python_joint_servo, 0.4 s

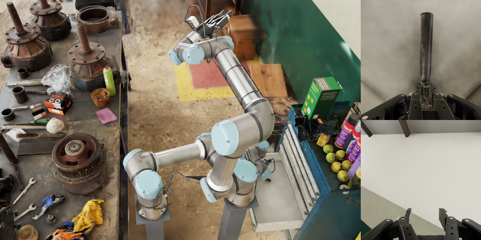R joints 105 -97 84 -50 155 -88, 485 -206 1403, 42 -83 37, -87 -25 43, 56. L joints 19 13 27 -129 -86 -109, 407 -500 224, 6 3 -100, -62 78 -1, 20. Camera -790 202 2138, 67 -10 -73, -15 -99 0
right.servo_j([1.831, -1.694, 1.466, -0.868, 2.704, -1.527])
right.gripper.move(0.056)
left.servo_j([0.330, 0.230, 0.463, -2.257, -1.507, -1.908])
left.gripper.move(0.020)

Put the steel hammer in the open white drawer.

left.servo_j([0.330, 0.246, 0.443, -2.254, -1.508, -1.907])
left.gripper.move(0.000)
